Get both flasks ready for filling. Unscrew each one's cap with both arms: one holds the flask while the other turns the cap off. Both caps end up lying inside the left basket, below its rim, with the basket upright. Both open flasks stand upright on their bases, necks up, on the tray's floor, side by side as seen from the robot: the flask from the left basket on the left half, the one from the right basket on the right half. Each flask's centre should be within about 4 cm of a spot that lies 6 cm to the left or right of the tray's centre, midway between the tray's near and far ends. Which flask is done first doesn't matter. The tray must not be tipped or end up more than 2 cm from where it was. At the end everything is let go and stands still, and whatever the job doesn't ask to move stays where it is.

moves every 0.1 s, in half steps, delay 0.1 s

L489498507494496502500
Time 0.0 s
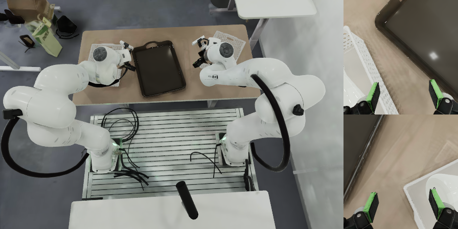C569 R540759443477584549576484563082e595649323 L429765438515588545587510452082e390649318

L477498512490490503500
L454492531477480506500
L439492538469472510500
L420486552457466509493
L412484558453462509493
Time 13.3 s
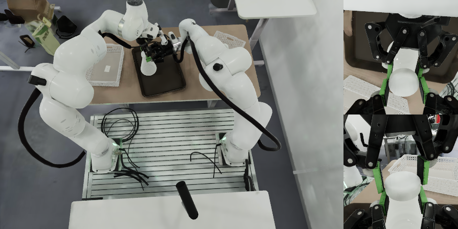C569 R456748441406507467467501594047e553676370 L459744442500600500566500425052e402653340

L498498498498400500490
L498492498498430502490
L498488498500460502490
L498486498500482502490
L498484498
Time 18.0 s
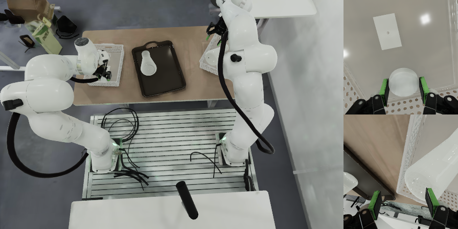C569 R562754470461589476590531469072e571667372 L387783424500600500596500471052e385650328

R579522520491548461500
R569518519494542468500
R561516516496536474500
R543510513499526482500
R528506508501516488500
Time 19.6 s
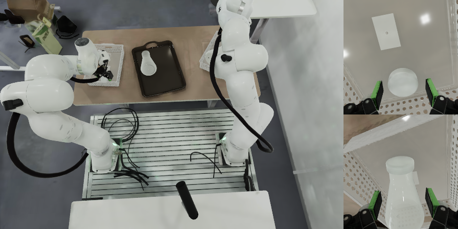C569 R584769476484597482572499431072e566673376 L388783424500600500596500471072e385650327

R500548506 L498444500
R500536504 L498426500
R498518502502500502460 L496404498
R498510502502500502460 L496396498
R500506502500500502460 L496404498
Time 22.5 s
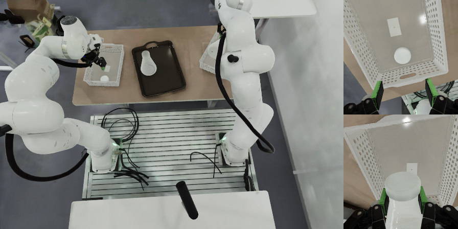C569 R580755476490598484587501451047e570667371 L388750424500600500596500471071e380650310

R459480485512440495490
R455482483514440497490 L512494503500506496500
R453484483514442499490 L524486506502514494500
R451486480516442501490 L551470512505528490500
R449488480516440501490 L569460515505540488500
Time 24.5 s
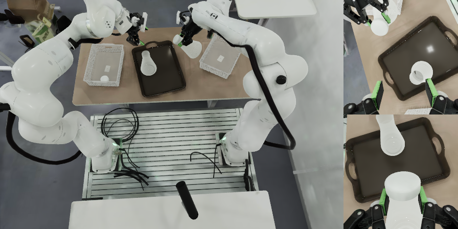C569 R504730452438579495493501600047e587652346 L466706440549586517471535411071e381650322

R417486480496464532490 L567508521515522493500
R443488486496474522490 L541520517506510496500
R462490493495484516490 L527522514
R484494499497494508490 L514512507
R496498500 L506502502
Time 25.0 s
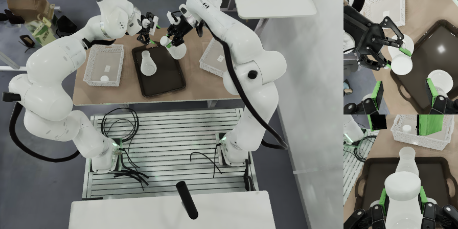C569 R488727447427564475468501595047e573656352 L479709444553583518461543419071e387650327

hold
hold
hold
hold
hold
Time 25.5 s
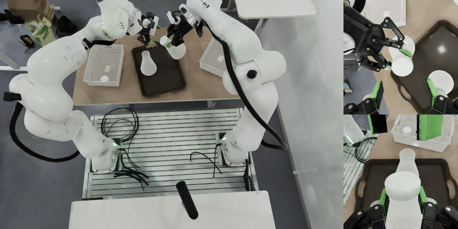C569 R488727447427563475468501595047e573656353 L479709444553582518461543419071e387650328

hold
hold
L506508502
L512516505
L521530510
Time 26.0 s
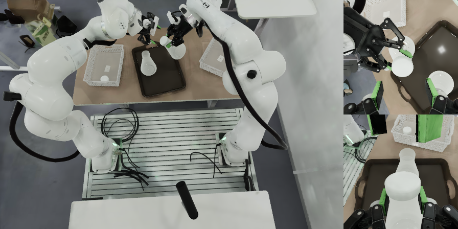C569 R488727447427563475468501595047e573656353 L479710444554582518461543419071e388650328

L527538512
L529542512
L529540510
L522530508
L516520505
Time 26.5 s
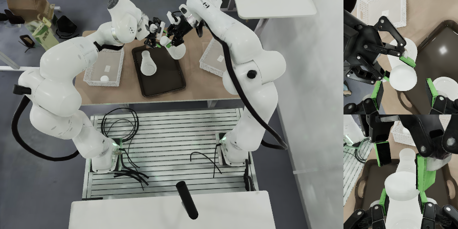C569 R488727447426563475468501595047e573656353 L486720447554583518461543419071e394651332

L508510505
L506506502
L504504502500502500460
L502502500500502500460
L502498500500500500460
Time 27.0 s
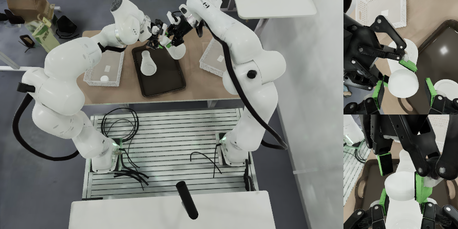C569 R488727447426563475468501595047e573656353 L488722447554582518461543419064e396651333

L500500500500500500460
L500500500500500500460
L500498500500500500460
L500498500490486497460
L500500500480470493490
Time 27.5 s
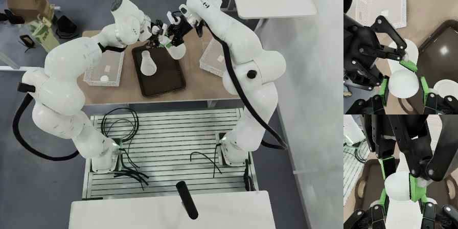C569 R488727447426563475468501595047e573656353 L488722447554582518464542417053e396651333

L500500500463444487490
L500498500451426484490
L500498500445418484490
L500498500443416484490
L498498500443414482490
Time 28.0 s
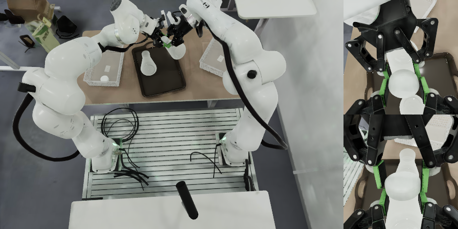C569 R488727447426563475468500595047e573656353 L488722447554582518523506403053e396651334

L498498498443414482490
L498498498445418482490
L498496498447420484490
L496492496463444489490
L492490493478468494490
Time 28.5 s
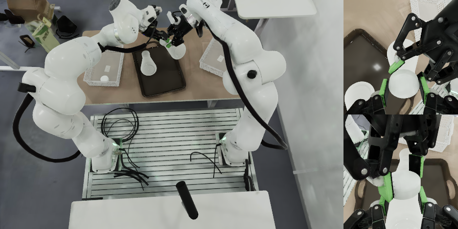C569 R488727447426563475468500595047e573656353 L488721448555582518578458454053e396651333

L490486493490486497490
L490486493
L494492494
L496498498
hold
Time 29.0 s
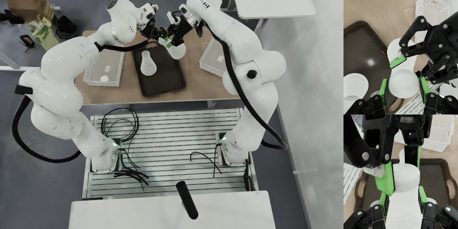C569 R488727447426563475468500595047e573656353 L487719447555582518581453465053e394651332

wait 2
L488492497
L480486497
R498504500498500506490 L452488495498500506490
R498508500495500514490 L432500497497498510490
R500516500492500529490 L406522501495498516490
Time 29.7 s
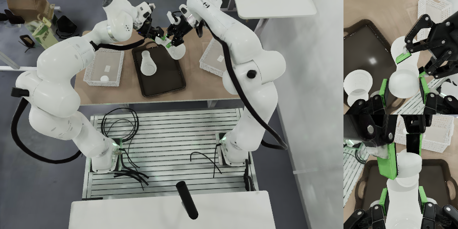C569 R488727447425561474468501595047e572657354 L480717447552583517583455465053e392650330

R500522500487500539490 L394538502495500518490
R500534500484500549490 L385552506495500520490
R496542502484500553490 L385554508495498520490
R496552502485500547490 L385556506493498520490
R496556502487500539490 L385556508493498520490
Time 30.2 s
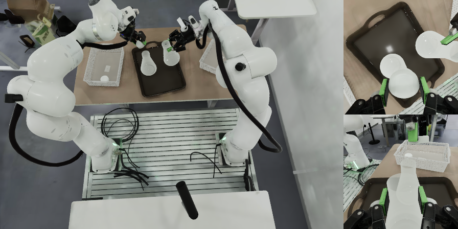C569 R488736447408525469468501595047e568663363 L452729448537592513590468469053e388650329

R496548502494500526490 L387556510493498520490
R498546502497500516490 L387558510492498522490
R498528502 L387556510492498522490
R498518502 L387556512493496520490
R498510502 L387558510493496520490
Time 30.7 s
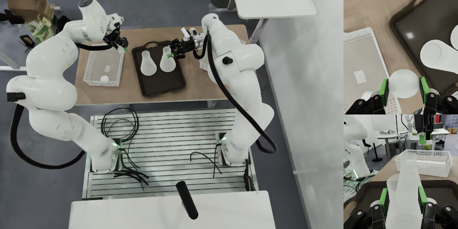C569 R488748447406507467467501594047e563672373 L421744451519598508595483473053e388651332

R500506502 L385558510491496519490
R500504502 L395562511491496519490
R500504502 L405566511493496518490
R500504502 L433582509495498512490
R500504502 L451594507497498508490
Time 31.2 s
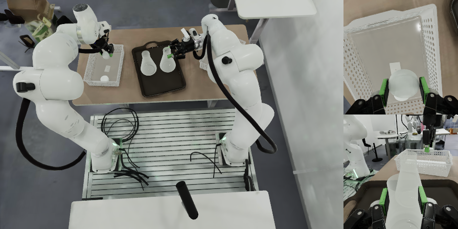C569 R488748447406507467467501594047e562672374 L394761453503600500597498478053e391653341

R500504502 L480594503
R500504500 L496586504
R500504500 L504558502
R500504500 L500540502
R500504500 L500518502
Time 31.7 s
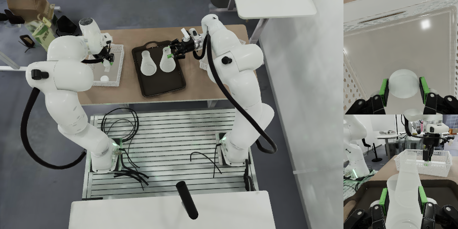C569 R488748447406507467467501595047e562673374 L389782453500600499598500479053e396657351

R500504500 L502512502
R500504500 L500506502
R500504500
R500504500
R500504500
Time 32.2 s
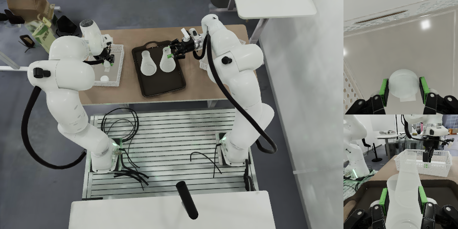C569 R488748447406507467467501595047e562673374 L389783454500600499598500479053e397657353

R500504500
R500504500
R500504500
R500504500
R500502500500500498529 L502498500500500500519
R500500500500500498529 L500498500500500500519
R502500500500500498529 L500498500500500500519
R500496498500500502522 L500498500500500500512
R514490503500500502514 L500486500
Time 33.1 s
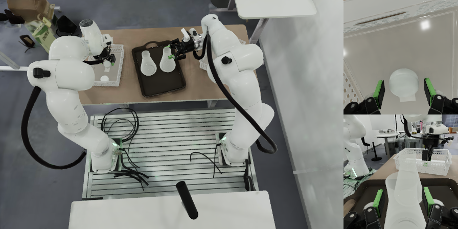C569 R488749447406508468468501595066e563672374 L389783454500600500598500479069e396657352

R526486506500500502506 L500476500
R551470514 L498450498
R565458517 L496432496
R571446521 L498408496
R565446517 L498398496
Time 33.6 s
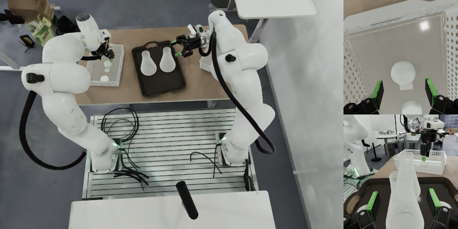C569 R498744451405507469468500595076e567671375 L390771454501600500598499478071e394655347

R541458509 L498408498
R526468504 L498422498
R508484499 L498452498
R504492496 L500468498
R502494496 L498488498
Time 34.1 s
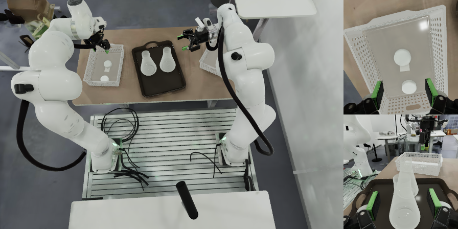C569 R507736454405507468468500595076e571669375 L389751454501600500598499478071e389652339

R500494496
R500494496
R500494496
R500494496
R500494496
R502496498
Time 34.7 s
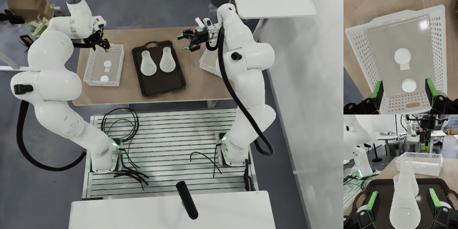C569 R507736454406507468468500595076e571669375 L389750454500600500598500478071e389652339

hold
hold
hold
hold
hold
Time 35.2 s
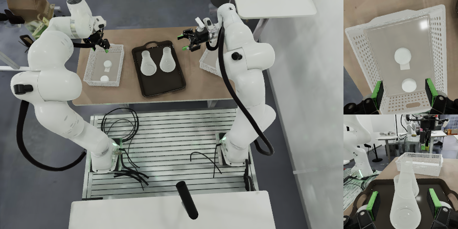C569 R507736454406507468468500595076e571669375 L389750454500600500598500479071e389652339

hold
hold
hold
hold
hold
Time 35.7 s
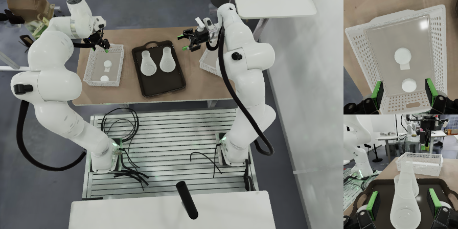C569 R507736454406507468468500595076e571669374 L389750454500600500598500479071e389652339

hold
hold
hold
hold
hold
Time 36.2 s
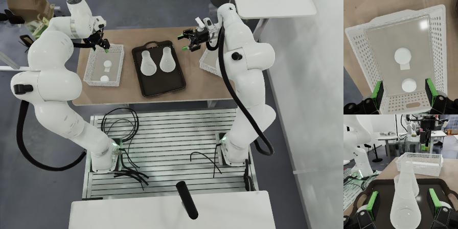C569 R507736454406507468468500595076e571669374 L389750454500600500598500479071e389652339

done
